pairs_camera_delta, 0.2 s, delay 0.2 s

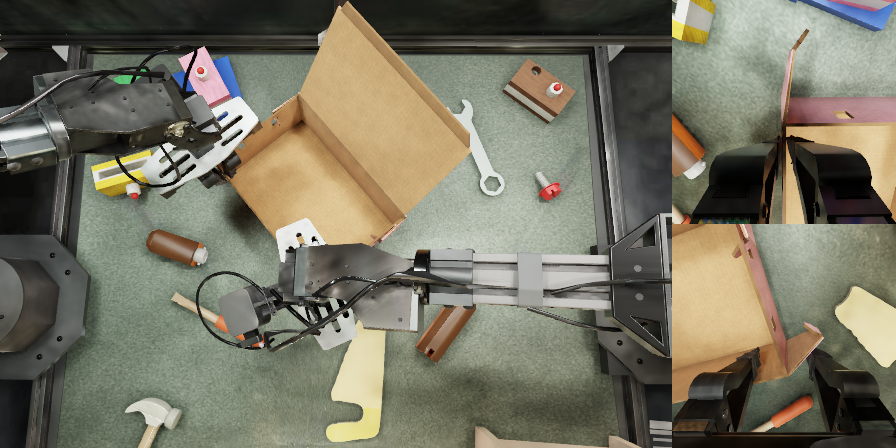R -17 83 641, 0 17 98, 39 91 -16, 45. L -159 -70 664, 1 16 99, 77 -63 9, 3. Camera 712, 0 -18 -98

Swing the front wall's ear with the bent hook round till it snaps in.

R: position x=+8 y=-7 z=-3 rotation rx=+0.4 ry=-2.6 rz=-15.9 grip=+1 | L: position x=-2 y=+2 z=+2 rotation rx=-0.5 ry=-0.6 rz=+0.3 grip=-3
